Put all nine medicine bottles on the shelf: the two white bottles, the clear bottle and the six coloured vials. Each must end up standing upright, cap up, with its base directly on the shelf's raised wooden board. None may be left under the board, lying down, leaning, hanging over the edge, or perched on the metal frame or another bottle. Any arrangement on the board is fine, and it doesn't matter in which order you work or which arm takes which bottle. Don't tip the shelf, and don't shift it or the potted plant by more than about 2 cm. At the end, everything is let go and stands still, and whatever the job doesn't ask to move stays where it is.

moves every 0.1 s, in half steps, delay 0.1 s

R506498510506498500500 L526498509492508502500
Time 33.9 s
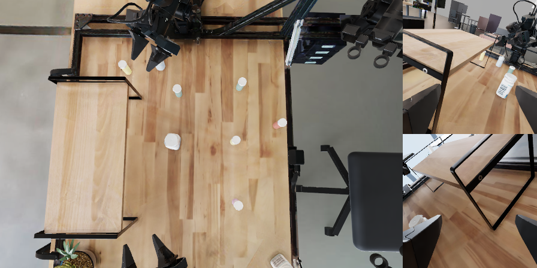C582 R457646318452538421435544562080 L462641202466514593589474537081

R511498522514494498500 L554496517486514506500
R515498532524490499500 L591498522470528511474
R517498536532486497500 L613504525456540515474
R521502541540482497481 L618508521448548517484
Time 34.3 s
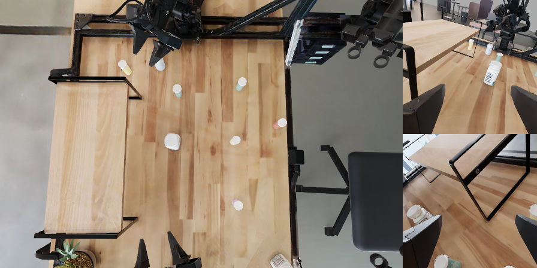C582 R459645324456550425432536564080 L479641206482530594596486523057

R521506545546480497481 L612512517446550517500
R521514543548478495487 L608518513446552517500
R517520540548480495500 L606522511446552517500
R517528536546480495500 L606528511446552519500
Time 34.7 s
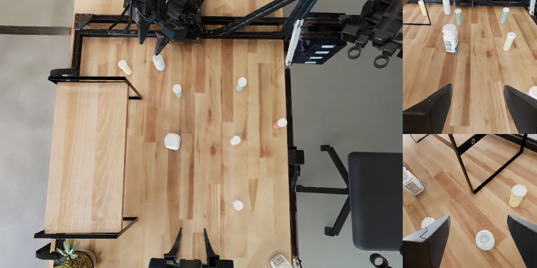C582 R464648332468574440423517562061 L501644209508564577599500489056

R515532534546480497500 L606532513446552519500
R509534528538484497500 L604544517450548517500
R506534520530486499500 L599556522454544515500
R502530508522490499500 L570554520468530509500
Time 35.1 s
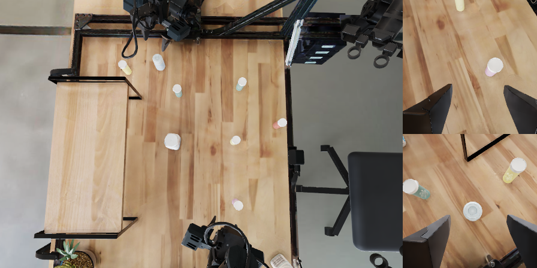C582 R466654338476588459417503555061 L522653212519588543590502456055

R500526502516494498500 L540544517480518506500
R498516500508498498500 L514526510492506502500
R498506500 L504508504
hold
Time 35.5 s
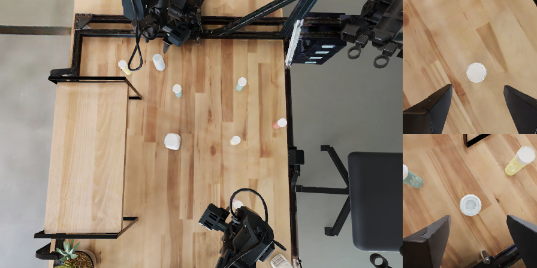C582 R465657338477591465415500553061 L526659214520592534586500449055

hold
hold
hold
R504520490 L506516510
R506540480 L512532518
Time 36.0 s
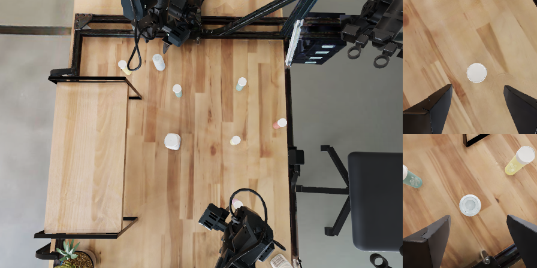C582 R466658337478591464415500552061 L527660214520592534586500449055

R501554478 L513548522
R493558478 L513552522
R492544482 L510542516
R494530488 L506528512
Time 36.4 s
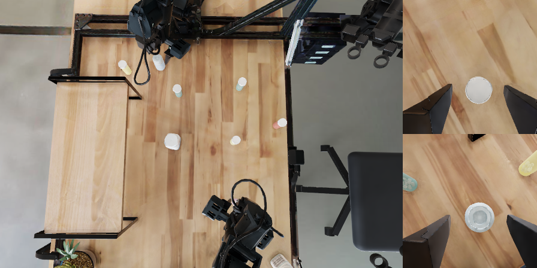C582 R465669333478591464415500553061 L529669218521592534586500449055

R496516494500500500460 L504514506500500502460
R498508498500500500460 L502506502500500502460
R500502500502500500460 L500502500500500500460
R500502500500500500469 L500502500500500500473
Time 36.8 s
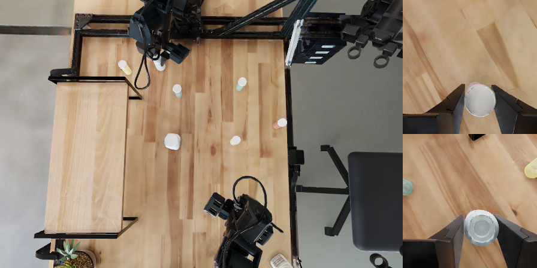C582 R464670332477591464415500553031 L530671219520592534586500449028

R500502500500500500469 L500500500500500500473
R500502502500500500469 L498502500500500500473
hold
hold
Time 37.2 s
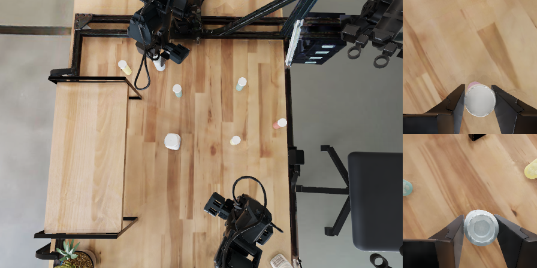C582 R464670332477591464415500553031 L530671219521592534586500449028

hold
hold
hold
hold
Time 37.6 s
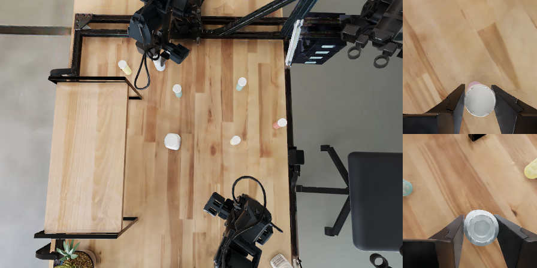C582 R464670332477590464415500553031 L530671219521592534586500449028

hold
R498480500 L490478500500496500490
R496460500 L480458500500492500490
R486424492 L444438503500484500490
R478402485 L414432502500478500490
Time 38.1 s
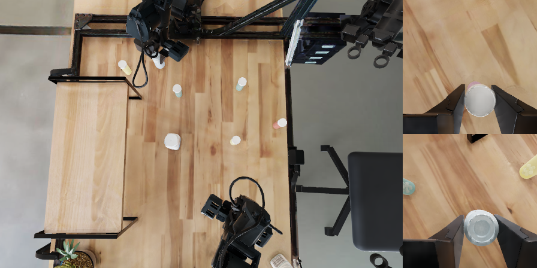C582 R463663332477591465415500553031 L525664219519592535589499454028

R469388479 L388432501500468500490
R461384475500502500490 L378436499500464500490
R451384467 L374438501502460500490
R447388459 L372440501500456500490
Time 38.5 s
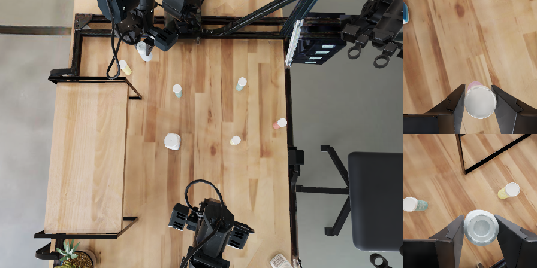C582 R456641327478591466416500554031 L501651219509592538597500477015

R443398447500502500490 L372440501500454500486
R438404438 L370440499500452500487
R434420424 L372442499502452500487
R432432414498502502490 L372442499502452500487
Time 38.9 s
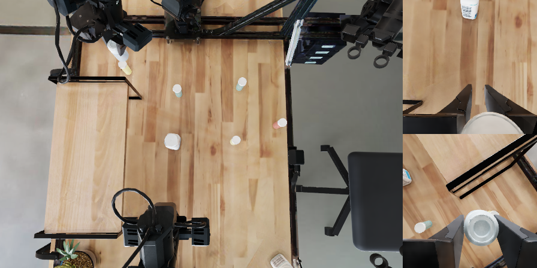C582 R443623315478592467417500555031 L476640220497592539600499509014

R434458400 L370442501500454500490
R435478394500504502490 L368444501500454500490
R437506392 L366456499500458500490
R439520390 L364464499500460500490
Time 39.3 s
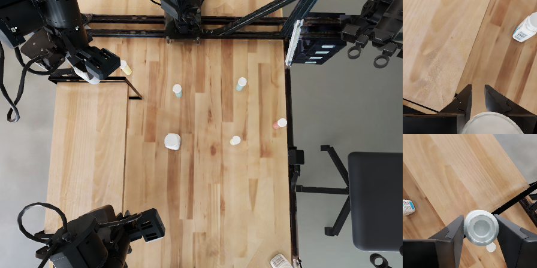C582 R430619295477592468417499556031 L449629220485592536591499540014

R446536405 L370484499500466500490
R456544419 L376498501500470502490
R471546443 L408516502500480502490
R479540463 L436524500502486500490
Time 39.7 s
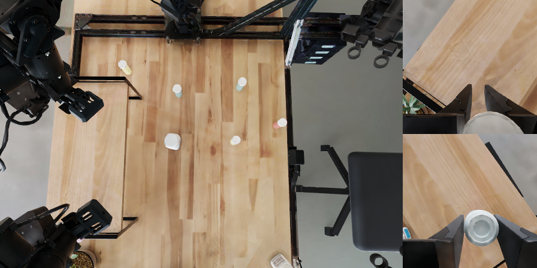C582 R421628278477592468417499556031 L425629220477592532581500559014

R488528482 L466528499500492500490
R496524490500502500490 L482526500
R500512496 L496514502
L496504500
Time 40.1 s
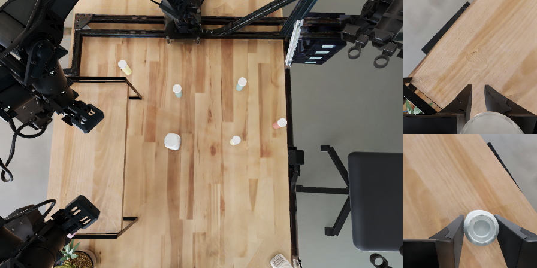C582 R420634276477592468418499557031 L421634220477592531579499561014

hold
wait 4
R498504498498500500521 L498496516504498502490
R498508500498500500521 L493494528508498504490
R500488504496500502518 L489488550514498512490
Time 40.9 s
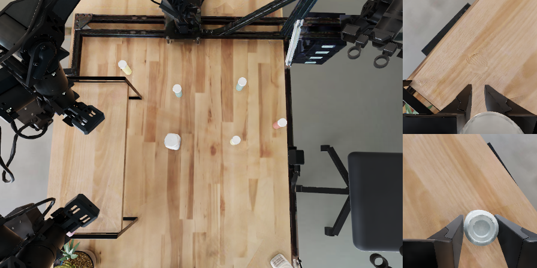C582 R420634276477592468418499557047 L421633223475591533579499562014

R502462510492500506500 L486484566520496518490
R516446516486500510500 L482482582529496525490
R527448523484498512500 L480484590535494529490
R557462525476498515500 L480492592537496531490
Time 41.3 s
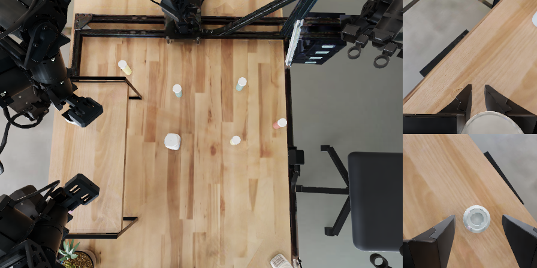C582 R423625279472587460418500557050 L417631238460578548577501563014

R579476528470498519500 L480498590537496533490
R605500525461498525500 L484512576531496527490
R619518523455498529500 L484520562525494521490
R612532517461500525500 L491526542516496512490
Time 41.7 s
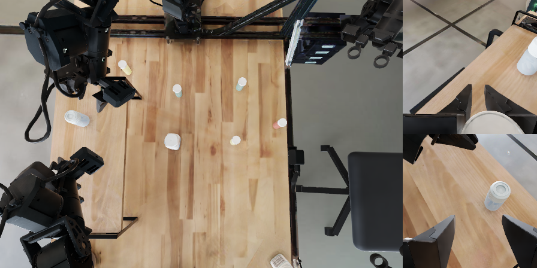C582 R443623283459568439417499555050 L414633254446557562576501565014

R594536512469500521500 L493528528510498508490
R562532508482500514500 L498524514506500506490
R542526505488500508500 L500520506506500504490
R520512502 L500512502
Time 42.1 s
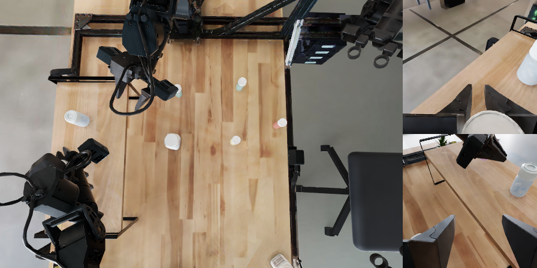C582 R457629285453552429416498555050 L413638257443551564575501566014

R506506502 L500506500
hold
hold
hold
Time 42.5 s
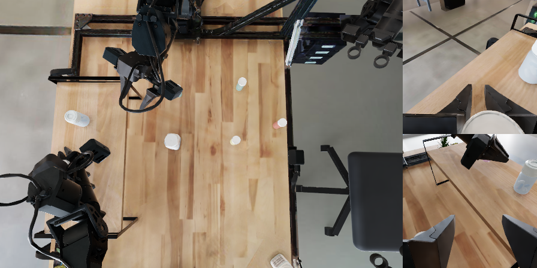C582 R458629285452551429417499555050 L413638257442550564575501566014

hold
R512506506502496500500 L500506500
R524508511504494500500 L500514500
R542512519508488500500 L500516500
R549514525510484500500 L500516500
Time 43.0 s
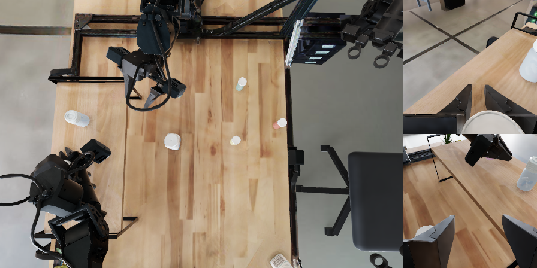C582 R462631287455553428414497551050 L413640257442550564575501566014

R565520534514474500500 L500512500
R575522540516468500500 L500510500
R579522542520462500500 L500506500500500500540
R579522542522460503500 L500506500500500500540
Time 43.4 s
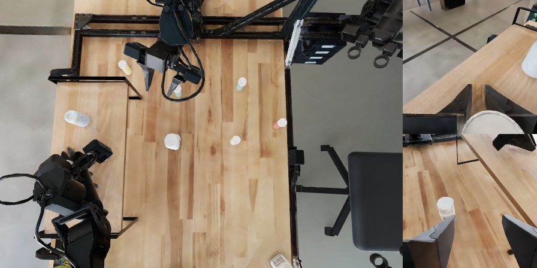C582 R476634295470561427406493532050 L413642257442550565575501566020

R577520540522458503500 L500504500498500500540
R575518538520458500500 L500502498498500500520
R571520538520458500500 L502490498500500500506
R571520538522458503500 L504478496
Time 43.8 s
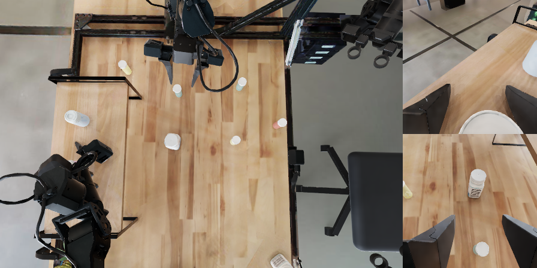C582 R491639303491572431401489502050 L413642257442550564575501566060

R569520536522458503500 L506462492
R569522536522458503500 L508452490
R571524536522458501500 L514446488498504500500
R575526538522458501500 L518446486496506500500
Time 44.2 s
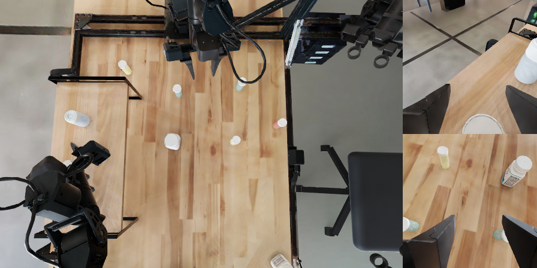C582 R505643310509581443405490471050 L415633255442550564575501566060

R577530538522460501500 L540446485494510498495
R579534536522460503500 L560444485492514498495
R573538530518464502500 L592462490486520498500
R569540526516468500500 L612480495484524498500
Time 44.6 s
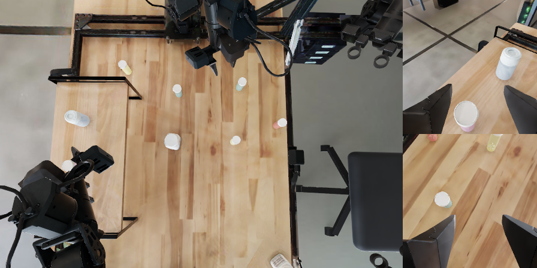C582 R521650317521589459416495446050 L426622253450555566581504559056

R554538515512476500500 L630502503480532496500
R540538507510484500500 L634518503478534495500
R524532501506490500500 L638530507476538495500
R516524496504492500500 L638536509476538495500
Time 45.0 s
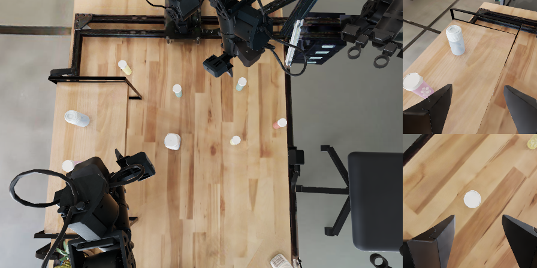C582 R529657318526591468424499436050 L453624254467566567592508537056

R506512498 L636540509474540495500
R500504500 L636544509472540495500
L634546511474540495500
L636550511474540493500
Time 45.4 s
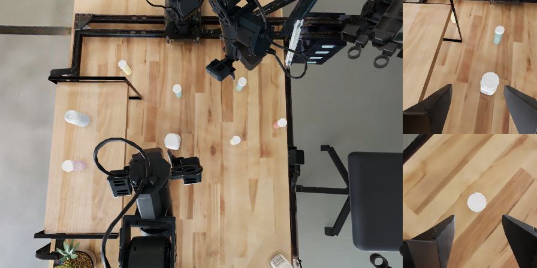C582 R530658318526592470425499434050 L480633256487579560599509509056

L634552513476538495500
L630552513476536495500
L628556515478534495500
L626560517480532496500
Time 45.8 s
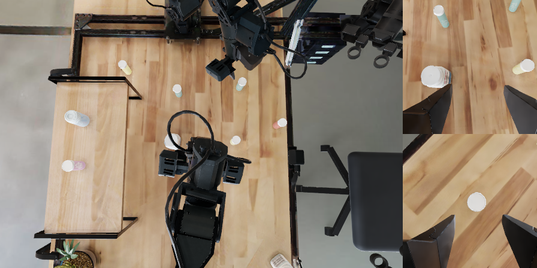C582 R530658318526592470425500434050 L507643258504588548598505482056

L612562519482526496500
L592562520486520498500
L558552519492512498500
L532542515494508500500
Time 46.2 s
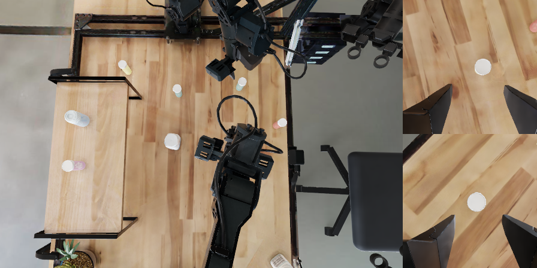C582 R530658318526592470425500434050 L525655261513592537595500468056

L512520508
L504506504
hold
hold
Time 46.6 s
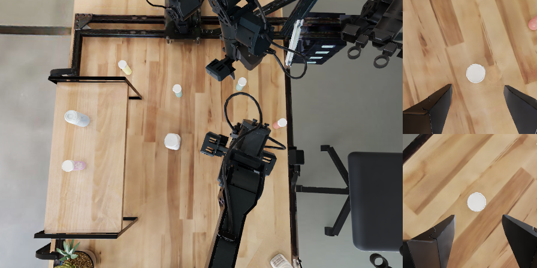C582 R530658318526592470425500434050 L527658263513592536594500466056

hold
R508520492 L502520508
R516538484 L504538518
R518552480 L505554522
R519556478 L507558524
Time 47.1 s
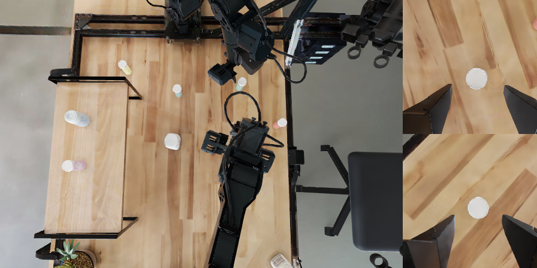C582 R532665316526592470425500434050 L527664265513592536594500466056

R514546484 L506546520
R508532490 L506532514
R506516496500500500460 L504514506502500500460
R502508498500500500460 L500506502500500500460
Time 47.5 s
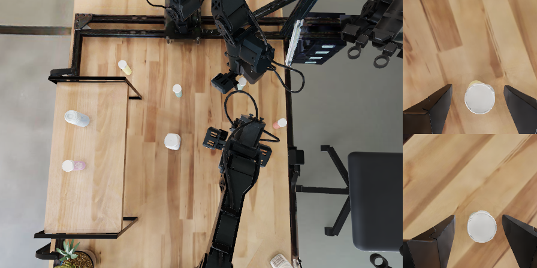C582 R534672313526592470425500434039 L528671268513592536594500466043

R500502498500500500462 L498502502500500500460
R500500498500500500474 L500500502500500500474
R500500500500500500474 L500500500500500500474
R500502500500500502474 L500500498500500500474
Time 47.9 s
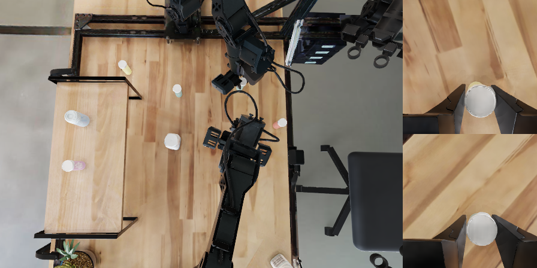C582 R535672313527592470425500434026 L528672268513592536594500466027

hold
hold
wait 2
R488478500500506500490 L490480498500496500490
R478456495500510500490 L484462496
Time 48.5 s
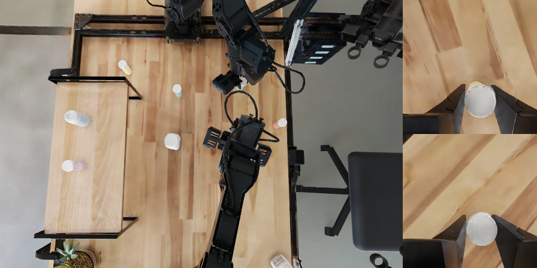C582 R534671313526592469425499434026 L528671268513592536594500466027

R440436485500520500490 L456442485500490498490
R409426474500528498490 L431434474500484500490
R385426469500536498490 L407432466500478500490
R379430467498540500490 L399434461500476500490
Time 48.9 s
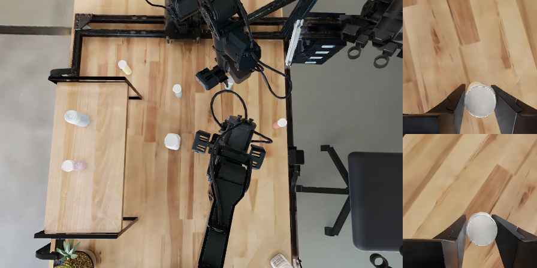C582 R518657309520592466414500450026 L516658264510592537597500476027

R373436465498546500490 L393438459500472500490
R371436465500550500490 L393438459500470500490
R369438465500554500490 L391440457500468500490
R369440467500554500490 L391442457500468500490
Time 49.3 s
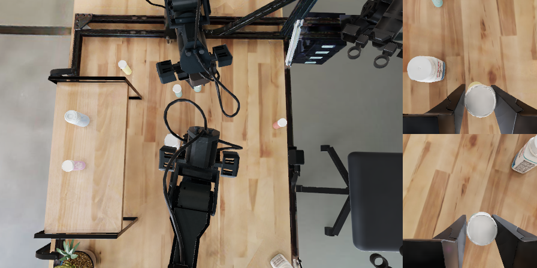C582 R492644302507592461402500482026 L495645256502592539600500496027

R367444467498554500490 L389446457500468500490
R365444467498556500490 L389446457500468500490
R363450469500556500490 L387452455500468500490
R363452473500554500490 L387452455500468500490
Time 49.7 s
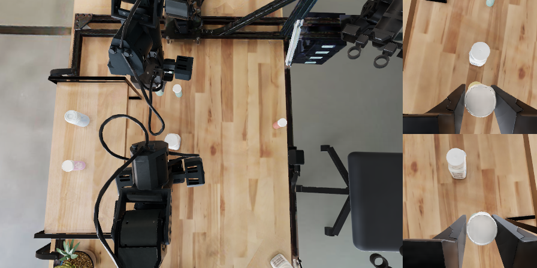C582 R465634295492592461402500520026 L472634248493592538598500518027

R359460476500550500490 L383462455500470500490
R358466478500546500490 L381470455500474500490
R360482483498540500490 L391486459500478500490
R366494487498536502490 L401500462500482500490
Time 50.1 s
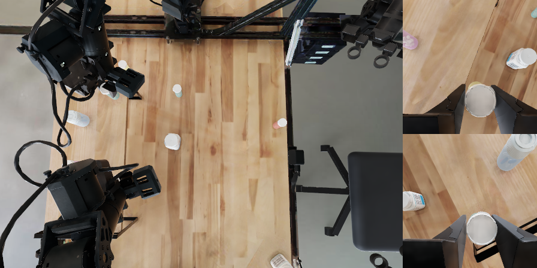C582 R436628291480592466414500551026 L448628239485592536593500537027

R398512491500526500490 L431518472500488500490
R428524496500518500490 L452526481500492500490
R462528499500510500490 L478526493
R480526500 L490522498
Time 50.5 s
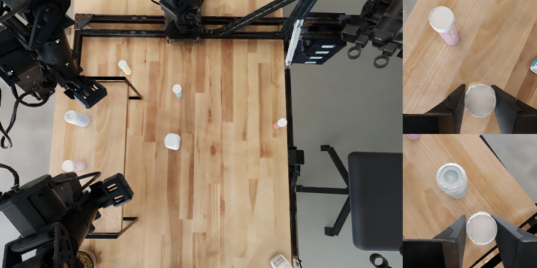C582 R420632291475592470422500563026 L437632235483592535590500544027

R496514498 L498514498
L500506500
hold
hold
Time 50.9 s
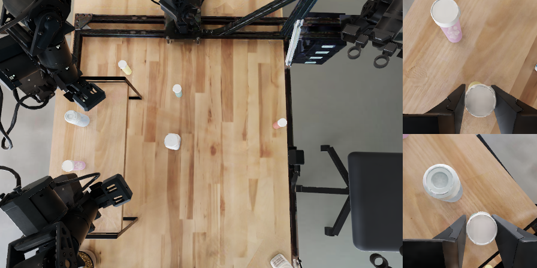C582 R420634290475592470422500563026 L437634234483592535590500543027

hold
R500502500500502500521 L500504500500498500521
R500508502500502500521 L498508500500498500521
R504484508500498500518 L500484498500502500518
R508456514500494500500 L502460496500504500500
R527444531498490502509 L510450502500506500524
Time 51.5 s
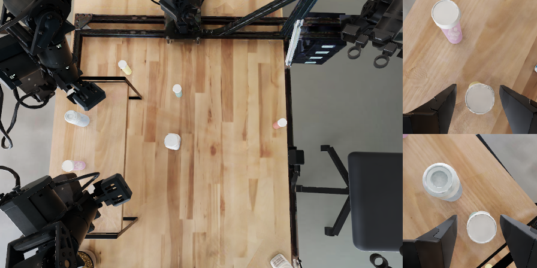C582 R421631292475592470422499563045 L437631234483592535590500543046

R543450543498486502509 L518454508500508500524
R571474554500480500505 L541468523500510500515
R595494558502474500500 L561480536500512500500
R615524555500470498500 L587504550500520500500
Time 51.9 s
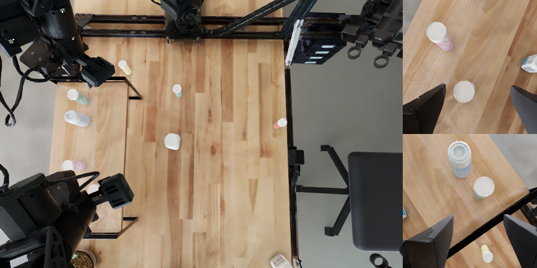C582 R434624301479592466414499552053 L445624239486592537593500536070

R625544551500466500500 L601518557500524498500
R625562543500464500500 L607538559500526500500
R621568537500462500500 L603550557500526500500
R615580529500464500500 L593570552500526500500
